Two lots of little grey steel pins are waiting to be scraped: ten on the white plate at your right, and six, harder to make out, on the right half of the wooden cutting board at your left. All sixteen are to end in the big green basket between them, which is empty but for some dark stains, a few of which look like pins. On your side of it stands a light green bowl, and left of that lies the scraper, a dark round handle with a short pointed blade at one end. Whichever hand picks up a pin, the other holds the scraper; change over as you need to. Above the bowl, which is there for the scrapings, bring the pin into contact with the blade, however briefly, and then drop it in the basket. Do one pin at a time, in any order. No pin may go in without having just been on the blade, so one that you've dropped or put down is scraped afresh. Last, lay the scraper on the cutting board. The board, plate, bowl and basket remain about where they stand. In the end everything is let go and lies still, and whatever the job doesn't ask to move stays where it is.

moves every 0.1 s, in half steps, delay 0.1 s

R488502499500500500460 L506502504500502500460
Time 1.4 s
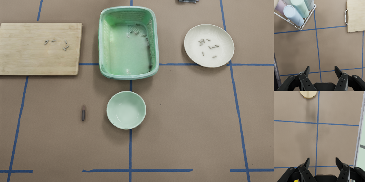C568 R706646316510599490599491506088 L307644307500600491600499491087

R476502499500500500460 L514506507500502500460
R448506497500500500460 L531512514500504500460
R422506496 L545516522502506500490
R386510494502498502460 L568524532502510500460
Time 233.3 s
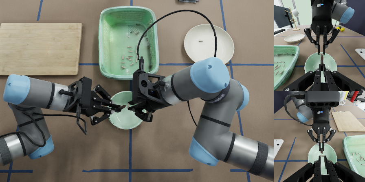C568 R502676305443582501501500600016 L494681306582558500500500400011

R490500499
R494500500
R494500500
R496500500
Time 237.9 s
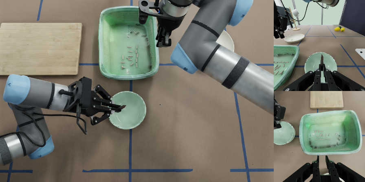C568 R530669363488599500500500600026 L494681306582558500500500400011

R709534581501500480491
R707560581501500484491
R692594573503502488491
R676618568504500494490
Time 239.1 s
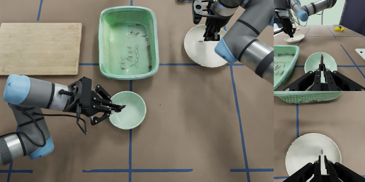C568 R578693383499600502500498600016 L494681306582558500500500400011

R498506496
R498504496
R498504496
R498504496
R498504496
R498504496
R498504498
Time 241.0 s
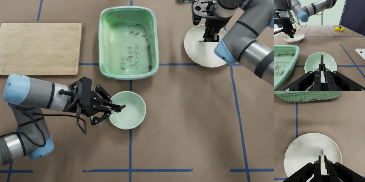C568 R578694383499600502500498600016 L494681306582558500500500400011

R492520502
R492522500
R494520500
R494518500
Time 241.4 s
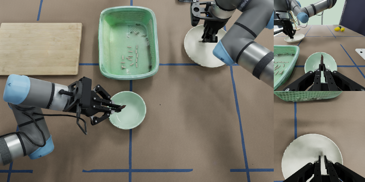C568 R577697383499600503500497600016 L494681306582558500500500400011

R496514500
R498510500
R498506498500500500485
R498502498500500500484
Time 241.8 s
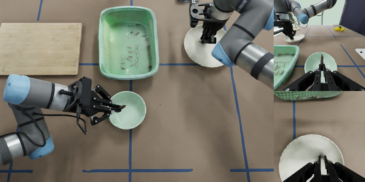C568 R577698383499600503500497600016 L494681306582558500500500400011

R498502498500500500485
hold
R500500500500500500495
hold
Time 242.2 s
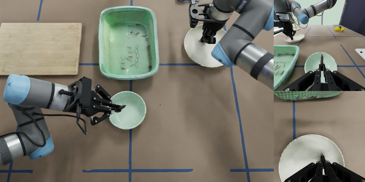C568 R577698383499600503500497600004 L494681306582558500500500400011

hold
R500490498
R498480496
R489456481500500504497
R482438467500500506497
R466416436501500512497
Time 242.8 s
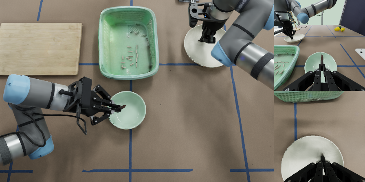C568 R575695382498600503500497600004 L494681306582558500500500400011

R449400407499502516497
R431392378499502520497
R418390352499500524497
R403402337497500526497
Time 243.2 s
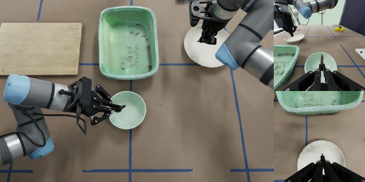C568 R570685373493600503500497600004 L494681306582558500500500400011

R392412330498500530497
R378436326498500534497
R368456327498500536497
R356476330498498540497
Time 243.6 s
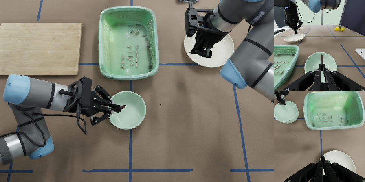C568 R555674351479598502501498600004 L494681306582558500500500400011

R348492330496498542497
R342502330496498544497
R340508331496500544497
R341510337496500544497
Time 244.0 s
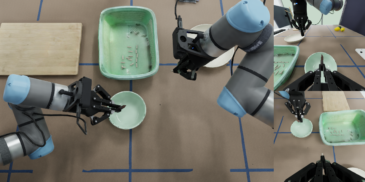C568 R539673334464593501500499600003 L494681306582558500500500400011

R341512343498500542497
R350514362498500536497
R359514382498500530497
R379516411499500520497
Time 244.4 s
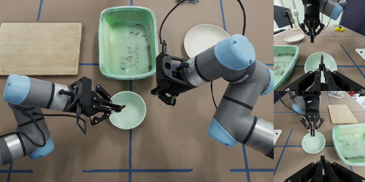C568 R520675315449586501500499600003 L494681306582558500500500400011

R396514438499500512497
R422512460500500506497
R443508477
R461506486
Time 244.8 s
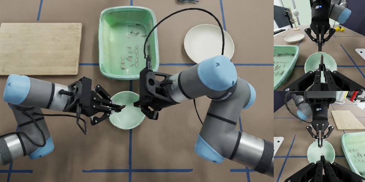C568 R506676306443582500500500600003 L494681306582558500500500400011

R476504493
R486502497
R492502498
R496500498
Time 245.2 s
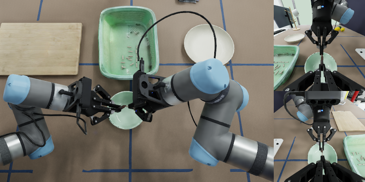C568 R503677306443582501500500600003 L494681306582558500500500400011

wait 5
R502496502
R508494506
R516486529500500498497
R523478553500500496497
R526464599500500492497
R525454635499500486497
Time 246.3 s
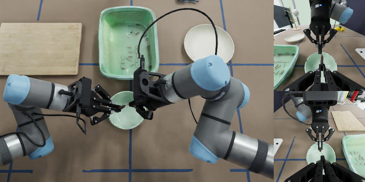C568 R505675309444583500500500600003 L494681306582558500500500400011

R519460667499500480497
R513466690499500474497
R505498692500500464497
R498528686500500458497
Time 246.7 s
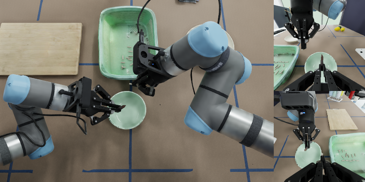C568 R507671329452587500500500600003 L494681306582558500500500400011

R493558663499500454497
R490580641499500452497
R490578609500500458497
R493570583500500464497
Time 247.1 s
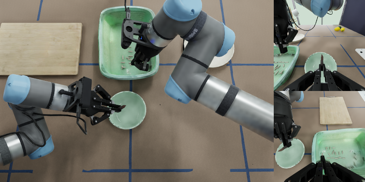C568 R505677346467594500500500600003 L494681306582558500500500400011

R495548552501500476497
R498530532501500486497
R499516516500500492497
R500508508
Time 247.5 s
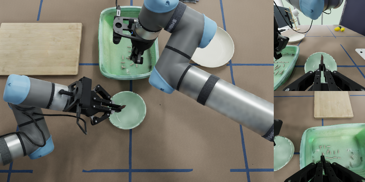C568 R505684354478597500500500600003 L494681306582558500500500400011

R500504502
hold
hold
hold
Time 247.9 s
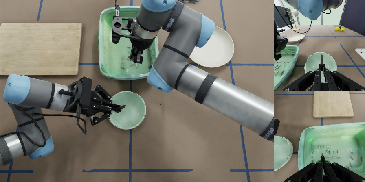C568 R505685355479598500500500600003 L494681306582558500500500400011

hold
R500500500500500500523
R500500500500500500523
R504490500500500498523
R510478499500500496523
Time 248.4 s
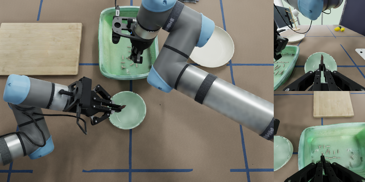C568 R505685355479598500500500600008 L494681306582558500500500400011

R520452501500500492513 L484496503500500506490
R532428502501500488500 L470492506501500512490
R552408503501502482500 L431484514499500526490
R566394502501502476500 L397474524500500538490
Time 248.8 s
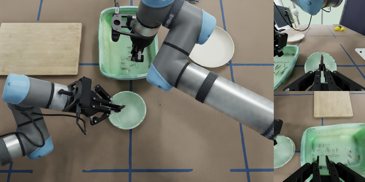C568 R506680354482598499500501600026 L493681306581559500500500400011

R574400502501502474500 L358466538497498552490
R578410502500500472500 L326458548495494562490
R570434502501500474500 L307464565490486567490
R560454501501500478500 L298470577484478567490
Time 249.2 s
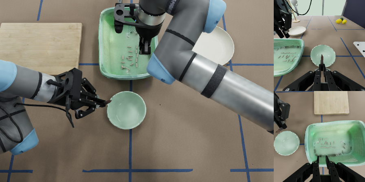C568 R514668354492600500500500600026 L478677311568574500501499400011

R542472502501500484500 L295482595479466561490
R526482503501500490500 L298494607475456557490
R516490503 L298502617475448553490
R508494504 L301508623475444549490
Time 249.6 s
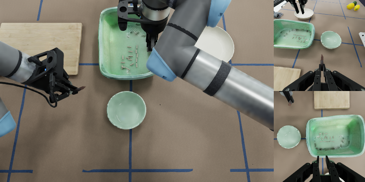C568 R519665354500600500500500600026 L454675321546589501514494401011

R504494504 L301510627479440549490
R502496504 L301512627481438547490
R502496502 L303514629485436547490
R500496502 L305514629487436547490
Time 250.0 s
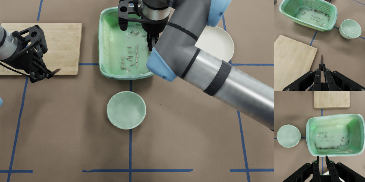C568 R520664354501600500500500600026 L428677338524597500542490410011

R500496502 L320524622490440543490
R500496502 L336536613492446540490
R500498502 L369556595496458530490
R500498502 L398574580497470524490
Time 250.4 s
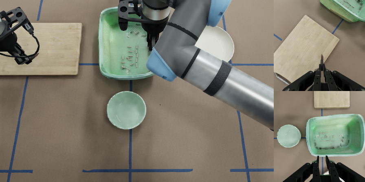C568 R520664354501600500500500600026 L407680353506600500563496423011

R500498502 L429582560499480514490
L454584545500488508490
L472570530500494504490
L485556519
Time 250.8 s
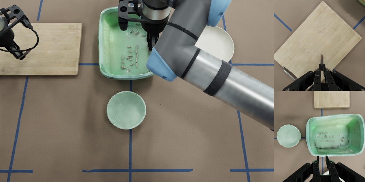C568 R520664354501600500500500600026 L399690360501600500569500428011

L494540508
L498526504
L500516502
L500508500
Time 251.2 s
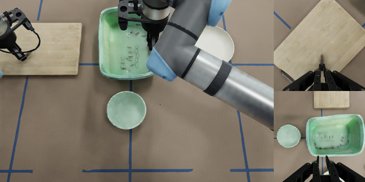C568 R520664354501600500500500600026 L398694361500600500570500428011

L500504500
hold
L500502500500500500523
L500502500500500500523
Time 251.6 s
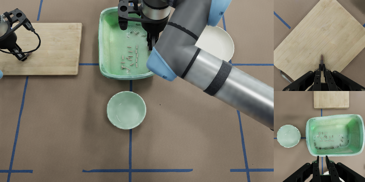C568 R520664355501600500500500600026 L398694361500600500570500428011

L500492500500500500523
L500480500500500500523
L500452500500500500518
L500424500
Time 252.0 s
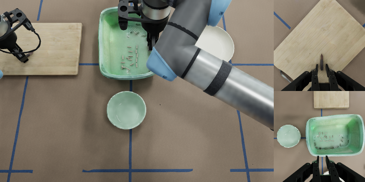C568 R520664355501600500500500600026 L399693361500600500569500428034

L496404500
L496390500
L496402500
L496416500
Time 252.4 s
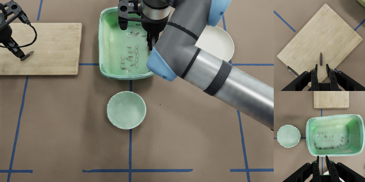C568 R520664355501600500500500600026 L399682361500600500569500428034

L496442500
L496464500
L496480500
L496490500
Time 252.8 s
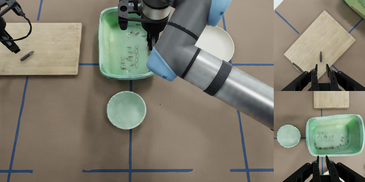C568 R520664355501600500500500600026 L399675361500600500569500428034

L496496500
hold
hold
hold
